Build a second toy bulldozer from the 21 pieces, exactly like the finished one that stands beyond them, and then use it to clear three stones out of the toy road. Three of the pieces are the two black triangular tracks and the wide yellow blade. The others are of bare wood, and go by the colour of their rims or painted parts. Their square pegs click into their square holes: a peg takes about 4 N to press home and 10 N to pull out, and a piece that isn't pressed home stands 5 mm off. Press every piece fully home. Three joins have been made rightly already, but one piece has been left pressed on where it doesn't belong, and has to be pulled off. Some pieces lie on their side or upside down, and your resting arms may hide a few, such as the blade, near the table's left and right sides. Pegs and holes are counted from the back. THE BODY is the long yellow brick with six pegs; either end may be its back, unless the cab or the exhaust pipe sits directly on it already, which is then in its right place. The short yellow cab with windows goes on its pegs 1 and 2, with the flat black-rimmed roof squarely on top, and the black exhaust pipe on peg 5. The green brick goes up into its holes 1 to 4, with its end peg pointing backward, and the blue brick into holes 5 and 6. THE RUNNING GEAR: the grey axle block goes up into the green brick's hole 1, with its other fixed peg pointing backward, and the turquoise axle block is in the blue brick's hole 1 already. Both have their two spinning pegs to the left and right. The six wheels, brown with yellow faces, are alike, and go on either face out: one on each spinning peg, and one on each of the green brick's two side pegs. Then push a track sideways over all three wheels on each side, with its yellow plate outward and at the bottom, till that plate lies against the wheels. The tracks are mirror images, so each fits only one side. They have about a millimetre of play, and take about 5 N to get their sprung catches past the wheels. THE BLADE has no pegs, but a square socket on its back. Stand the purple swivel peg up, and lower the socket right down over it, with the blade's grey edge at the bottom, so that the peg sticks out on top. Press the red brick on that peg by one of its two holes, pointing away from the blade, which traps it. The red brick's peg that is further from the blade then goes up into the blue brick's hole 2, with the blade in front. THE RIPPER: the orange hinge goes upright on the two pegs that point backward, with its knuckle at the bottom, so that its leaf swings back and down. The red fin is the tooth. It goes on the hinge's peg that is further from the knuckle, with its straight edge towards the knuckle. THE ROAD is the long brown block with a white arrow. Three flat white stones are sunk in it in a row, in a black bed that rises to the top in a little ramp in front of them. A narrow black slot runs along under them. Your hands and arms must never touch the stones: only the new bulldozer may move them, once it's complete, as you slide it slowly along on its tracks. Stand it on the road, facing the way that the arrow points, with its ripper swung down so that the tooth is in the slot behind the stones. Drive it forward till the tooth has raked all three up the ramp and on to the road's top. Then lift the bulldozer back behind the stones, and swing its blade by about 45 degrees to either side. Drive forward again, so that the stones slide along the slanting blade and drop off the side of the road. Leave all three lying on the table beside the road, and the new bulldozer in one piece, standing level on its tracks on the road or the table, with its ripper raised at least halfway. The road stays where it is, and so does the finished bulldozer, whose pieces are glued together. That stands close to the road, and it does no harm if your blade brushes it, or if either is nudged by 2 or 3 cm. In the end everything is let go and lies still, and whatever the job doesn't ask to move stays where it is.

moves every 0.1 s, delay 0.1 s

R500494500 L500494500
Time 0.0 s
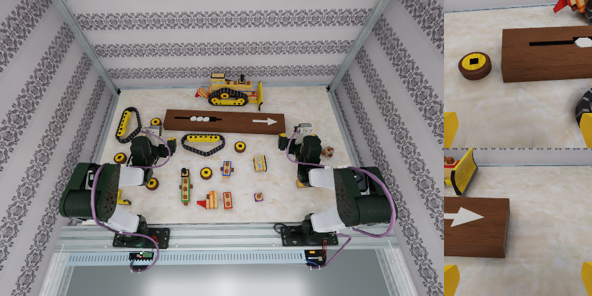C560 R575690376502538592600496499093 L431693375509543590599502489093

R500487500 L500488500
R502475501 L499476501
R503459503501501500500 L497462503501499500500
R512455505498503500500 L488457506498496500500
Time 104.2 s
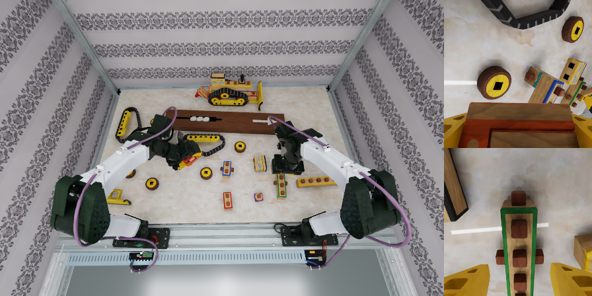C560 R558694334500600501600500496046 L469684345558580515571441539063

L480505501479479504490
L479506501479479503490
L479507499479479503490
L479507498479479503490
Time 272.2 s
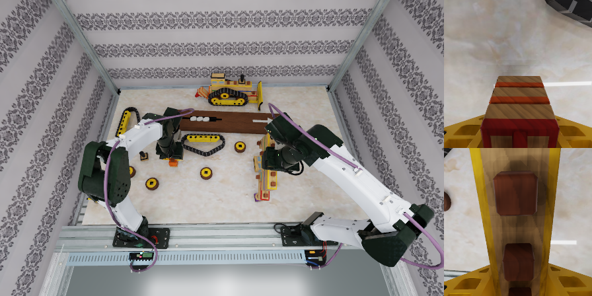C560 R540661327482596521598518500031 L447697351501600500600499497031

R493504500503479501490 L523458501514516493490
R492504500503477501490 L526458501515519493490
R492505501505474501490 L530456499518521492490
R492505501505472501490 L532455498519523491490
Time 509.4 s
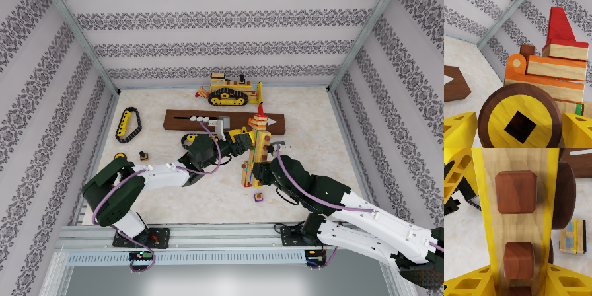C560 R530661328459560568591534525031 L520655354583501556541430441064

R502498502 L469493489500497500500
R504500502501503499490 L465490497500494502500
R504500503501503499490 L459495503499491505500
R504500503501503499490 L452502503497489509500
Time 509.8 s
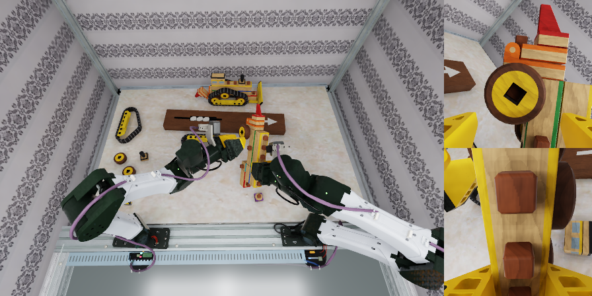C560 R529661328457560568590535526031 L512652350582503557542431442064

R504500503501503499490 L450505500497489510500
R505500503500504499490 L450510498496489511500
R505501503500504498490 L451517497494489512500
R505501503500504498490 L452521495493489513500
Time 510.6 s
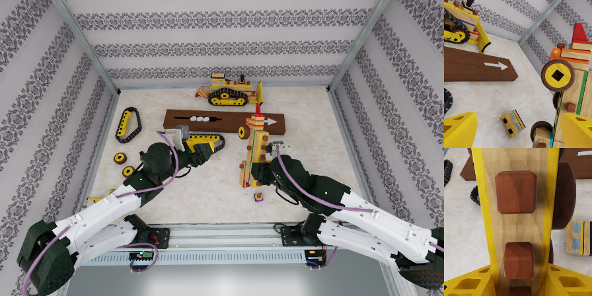C560 R529661328457560568590535527031 L482654345569521569565439455064

R505500502500503499490 L457533499491488514500
R505500502500503499490 L457534504490487515521
R505500502500503499490 L456535509489486517521
R505500502500503499490 L465528509492488513511
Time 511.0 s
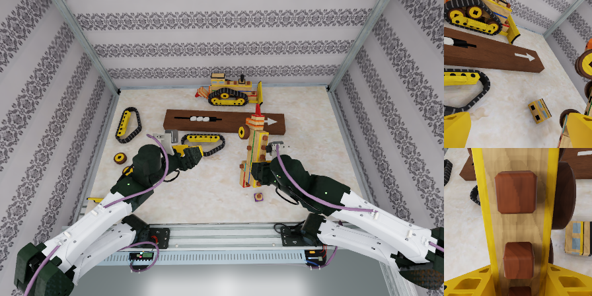C560 R529661328457560568590535527031 L472660344560534572575444465079

R505500502500504499490 L464523509492488513500
R505500502500503499490 L461519510492487514500
R504500502500503499490 L466512510494488512500
R503500501 L464511509493488512500
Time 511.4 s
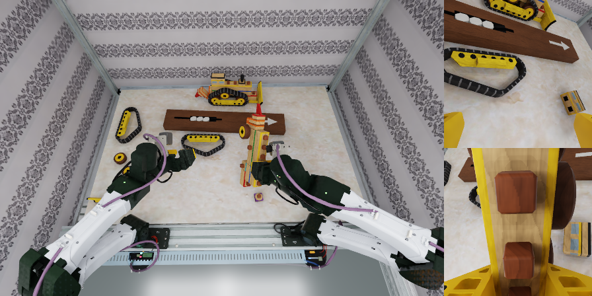C560 R529661329458560568590534526031 L461670345546551572585452479084

R503501501 L460512508491487514500
R503501501 L464510508493488512500
R503501501 L462512504491488513500
R503501500 L458514500489488514500
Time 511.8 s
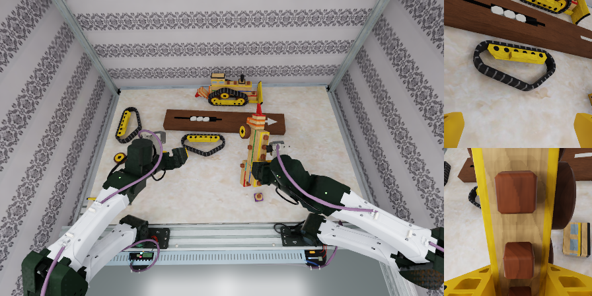C560 R530661329458559569590534526031 L452674346536562570591459489084

R503501500 L463510501491489512500
R503501501 L460511497490489512500
R503501500 L458513492488489513500
R503501500 L463509494490490511500
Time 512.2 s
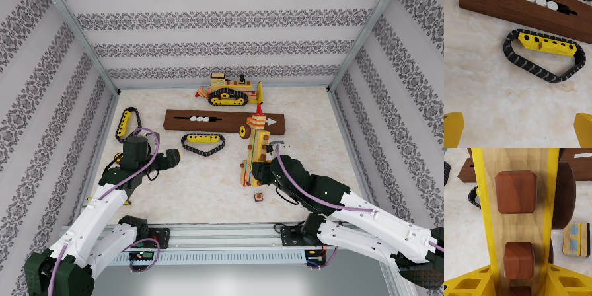C560 R530661329458559569591534526031 L444677345526571565594466500084

R503501500 L462509490487490511500
R503501500 L460510485485490512500
R503501500 L465508488488491510500
R503501500 L465509481485491510500
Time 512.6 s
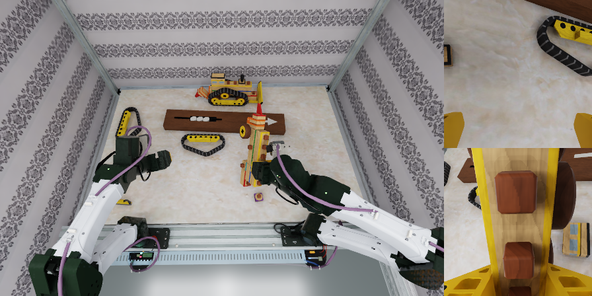C560 R530661329459559569591534525031 L434680341515580557596474510084

R502501500 L463510476483491510500
L467506480486491509500
L466506477483491509500
L465506473480492509500
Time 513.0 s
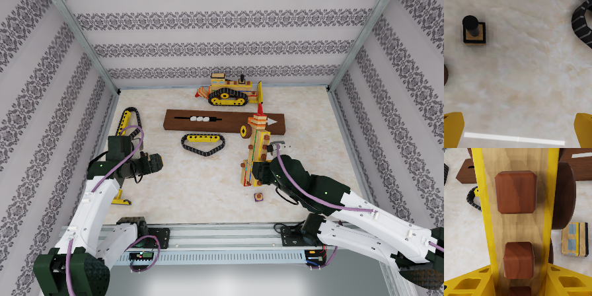C560 R530661329459560569591534524031 L426682336508588547596481519084

L458504482477490508500
L455502491475491507500
L455504503476492505500
L455507508477493504500
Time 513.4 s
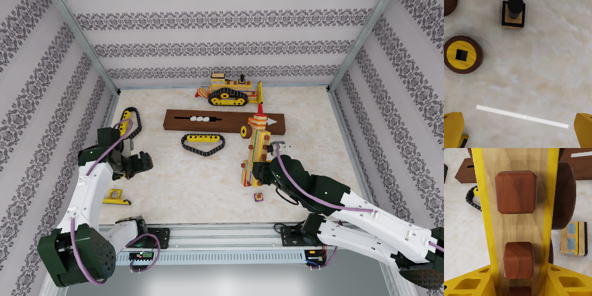C560 R530661329460560569591534524031 L414683335502597525594490532084

L462508506481495503500
L464512503483496502500
L468515500484496502500
L470516499485496502500
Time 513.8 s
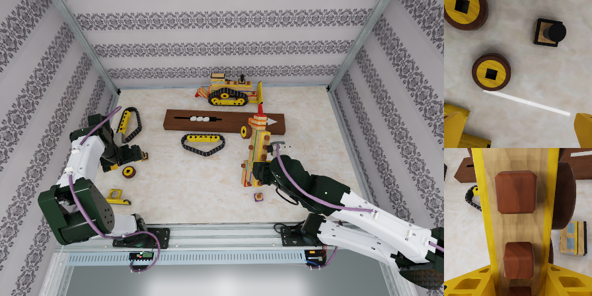C560 R530661329460560569591533524031 L404686340502599513593493536084

L474515498486497502500
L481514494489497503500
L487514491492498503500
L490514489493498503500
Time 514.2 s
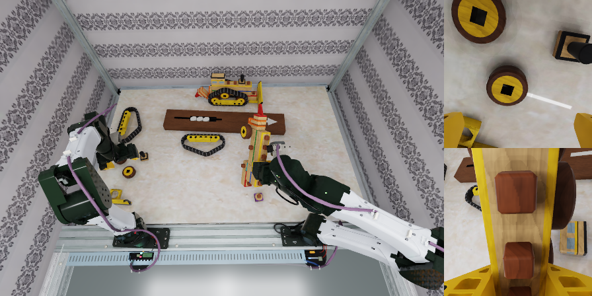C560 R530661329460560569591533524031 L399691342503600505593495538084

L491515490494498503500
L491518489494497503500
L492520489494497503500
L491520491494497503500
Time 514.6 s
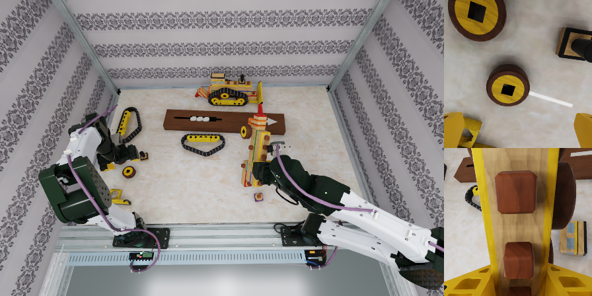C560 R530661329460560569591533524031 L399693341504600504593495537084

L490518492495497503500
L490515492495497504500
L491512491495497504500
L491510491495497504500
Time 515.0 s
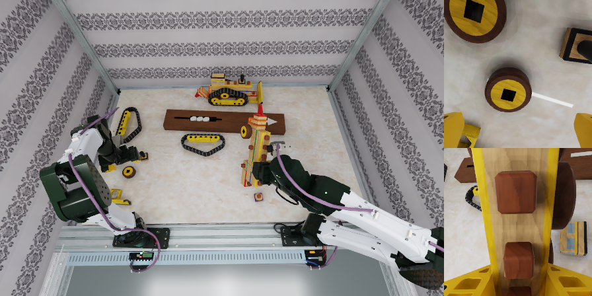C560 R530661329460560569591534524031 L399695342504600504593495537084

L492510491495497503500
L492510490494497503500
L492510490494497503500
L492510490494497503500
L492510490494497503500
L492509490494497503500
L492509490494497503500
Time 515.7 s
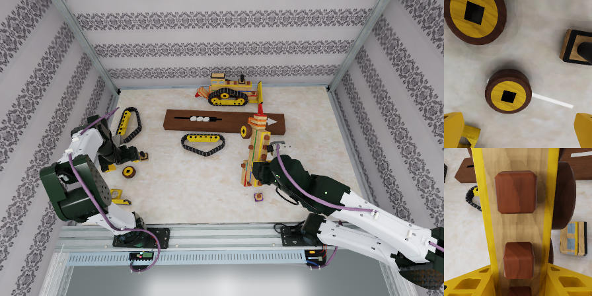C560 R530661329460560569591534524031 L399695342503600504593495537084

L493508491495497503500
L494507492496498503500
L494507492496498503500
L494506492496498502500
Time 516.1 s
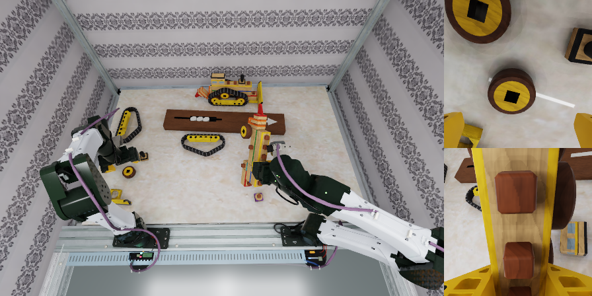C560 R530661329460560569591534524031 L398696341503600503593496538084

L495506493496498502500
L495506493496498502500
L495505494497498502500
L494505494497498502500
L495506494497498502500
L495506494497498502500
L495506494497498502500
L495505493496498502500
L495505493496498502500
L496505494497498502500
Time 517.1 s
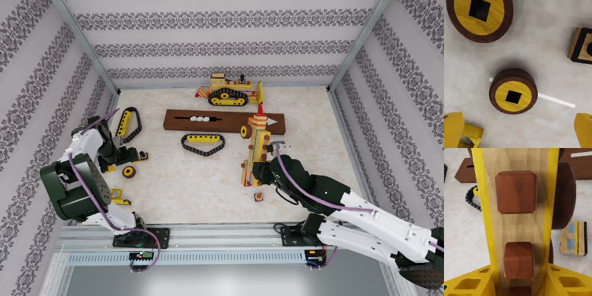C560 R530661329460560569591534524031 L398696341502600502593497538084

L496504495497498502500
L496504495497498502500
L496504495498498502500
L496504495498498501500
L498514494497498503500
L499522493496498504500
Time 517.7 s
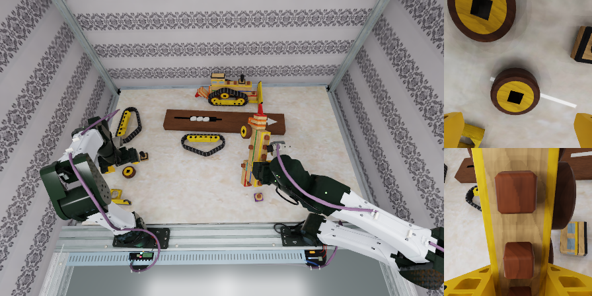C560 R530661329460560569591534524031 L397697341501600502592498538084

L499521493496498504500
L498521496497498503500
L498518500499498503500
L498518500499498503500
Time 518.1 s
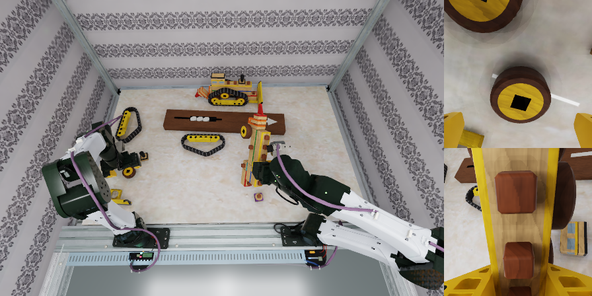C560 R530661329460560569591534524031 L397702338501600499592500538084

L499517500499498502500
L499515500499498502500
L499513500499498502500
L500513499499498502500
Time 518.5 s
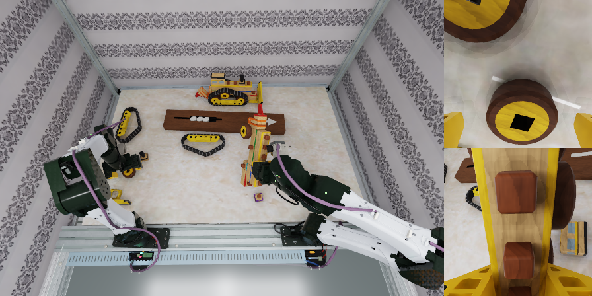C560 R530661329460560569591534524031 L397707339500600500592500539084

L500512499499498502500
L500509499498498502500
L500506499498498502500
L499503500499498501500
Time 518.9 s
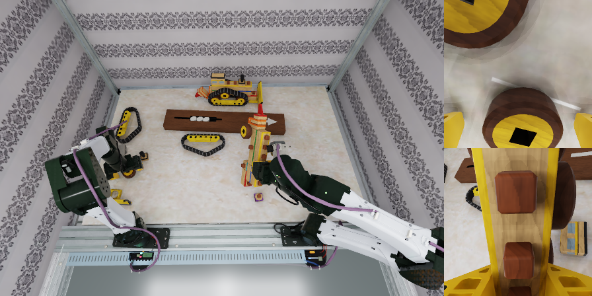C560 R530661329460560569591534524031 L397709339500600500592500539084

L499500501500499500500
hold
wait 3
L500501501500499501460
L500501501500499501460
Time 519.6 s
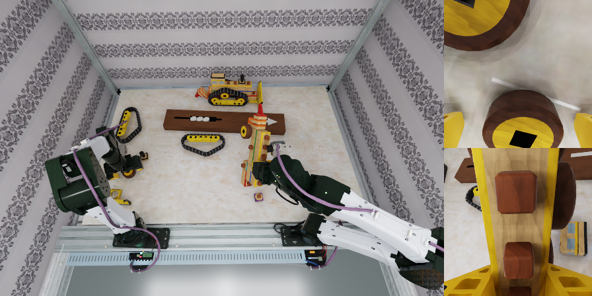C560 R530661329460560569591534524031 L397709339500600500592500539065

L500501500500499501460
L500500500500499500460
L500501500499499500460
L500501500499499500460
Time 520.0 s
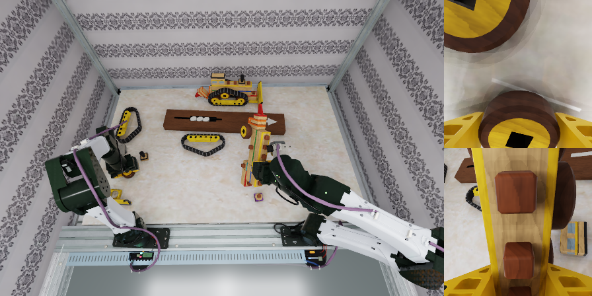C560 R530661329460560569591534524031 L397709339500600501592500539051

hold
hold
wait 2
R496499502499497498490 L500492500
R493498504497495495490 L500485500
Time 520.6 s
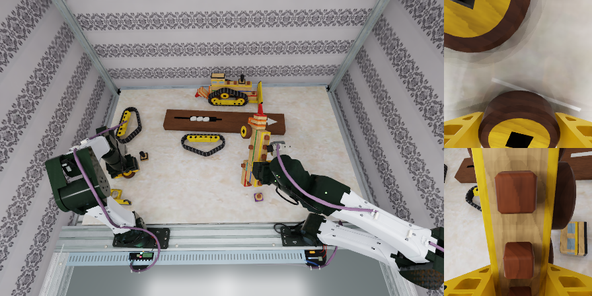C560 R530661329460560569591533524031 L397710339500600500592500540051

R487496508494490493490 L501470501500500501490
R483497509491486491490 L503458499500501501490
R487500505492487492490 L504463497
R486504502491484492490 L514463501504506502490
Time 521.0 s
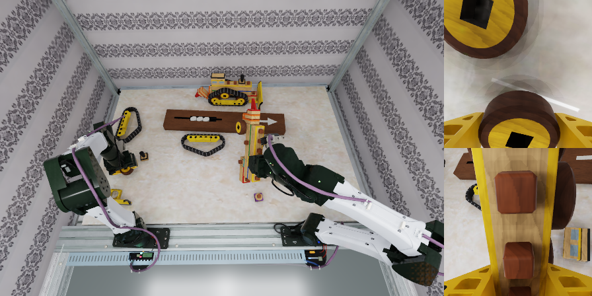C560 R526658334461566564592529527031 L396702342499600502592500540051

R485506501489482492490 L523465505507511503490
R487506502490484493490 L523470506506511502490
R484505505489481495490 L525468511510513503490
R482504505487479496490 L526468513512515503490
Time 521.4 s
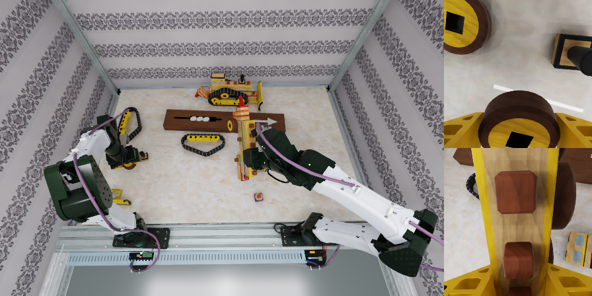C560 R522658337459573555590525535031 L402696345498600507595500530051

R486504503488482497490 L522473510510512503490
R484505505488480498490 L525473511512514503490
R484506505486478500490 L527473514514515503490
R482506513483476502490 L535473516516519503490
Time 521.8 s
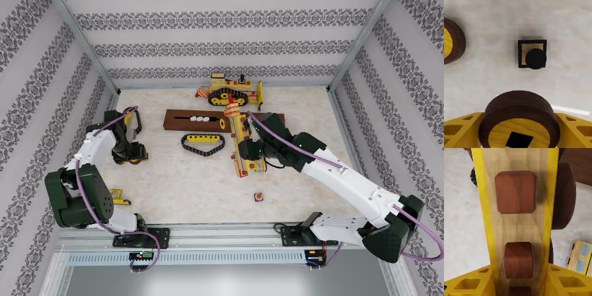C560 R518658344456579543587524543031 L411690348497599515598500518051

R481507516483474504490 L539474517518521503490
R484507512483474507490 L539477517520520502490
R486506507484475509490 L539480515520520501490
R488505500485478510490 L540480513520520500490
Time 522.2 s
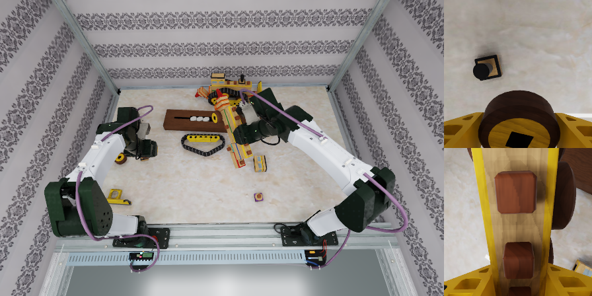C560 R514659356451582529580529552031 L423685352499596527600501500051

R490503496486480511490 L541478513521520500490
R491502488487484510490 L543476512522520499490
R493501482489487508490 L545475510522520498490
R494501479490490507490 L531478509518514498490
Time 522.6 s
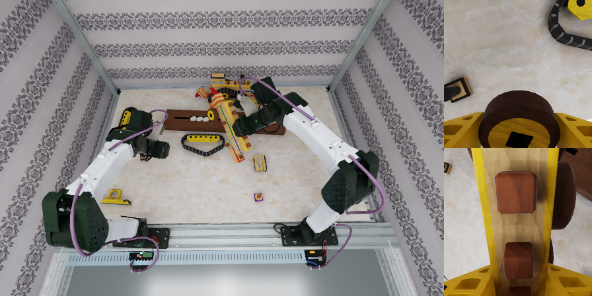C560 R513660361445582519573535559031 L438681354507591541598502478051

R494501479490491507490 L531477507518514497490
R495500480490492507490 L534476505519516496490
R495500481490493506490 L529479503517514497490
R495501481490493506490 L533475502518515496490
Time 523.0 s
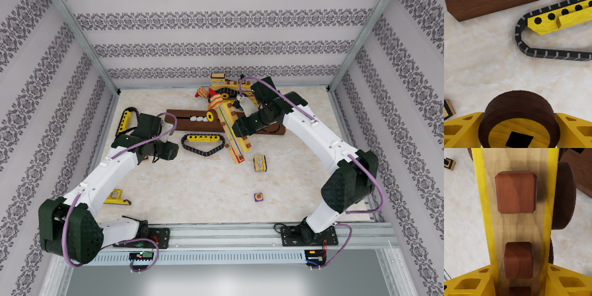C560 R513660360444581517571536560031 L447678353514586549594504466051

R496500482491494506490 L536473501520516494490
R496501482491494506490 L531476501517514495490
R496502482491494506490 L534473498518515494490
R495501482491494506490 L537470497519516493490
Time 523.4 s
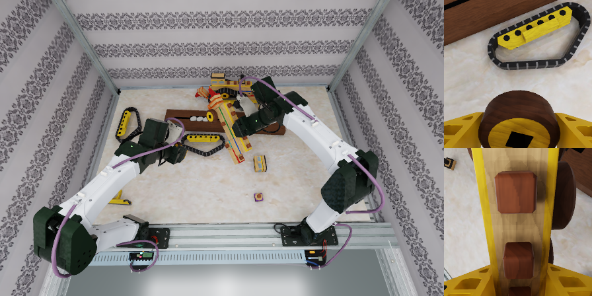C560 R513660360444581517571536560031 L455674352523581555589505455051

R495501482491494506490 L532474497517514493490
R495501482491494506490 L533472494518515492490
R496501483491494506490 L536471492520516491490
R496501483491494506490 L532474492518514492490
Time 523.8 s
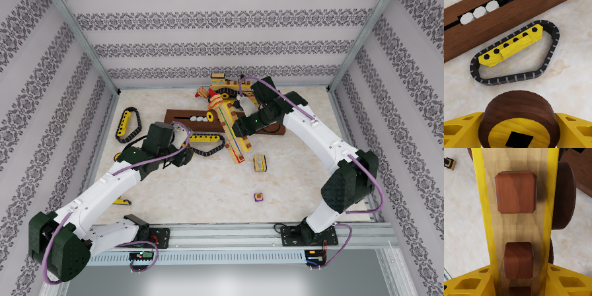C560 R513660360444581517571536560031 L464672349532575558584507446051

R496501483491494506490 L534473490519515491490
R496501484492494506490 L536473488520516489490
R496501485492494506490 L541475481521519488490
R496501486492495505490 L539474480521519487490
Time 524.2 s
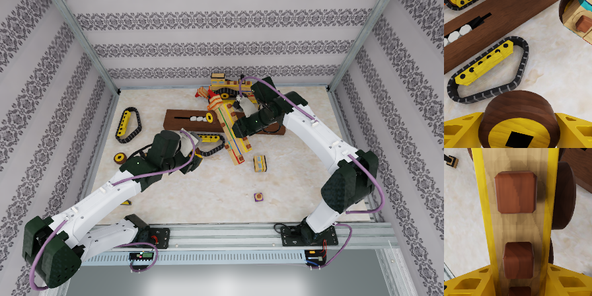C560 R512660360444581515570537560031 L474670344544568559575509435051

R496501486492495505490 L531473487519514488490
R497501486492495505490 L527472490518512487490
R496501486492495505490 L525473492517511488490
R496501486493495505490 L523475491516511488490
